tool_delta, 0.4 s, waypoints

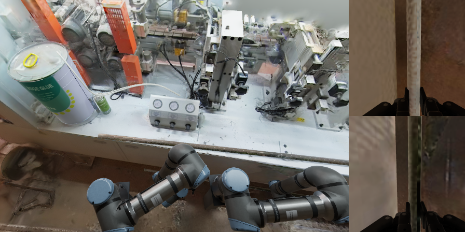R 780 1485 250, 9 86 50, -14 51 -85, 19. L 61 1486 369, 8 86 50, -15 51 -85, 19. Camera 1687, -1 85 53, 100 1 0

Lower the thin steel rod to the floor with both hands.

R502560604500500500481 L501561605500500500481
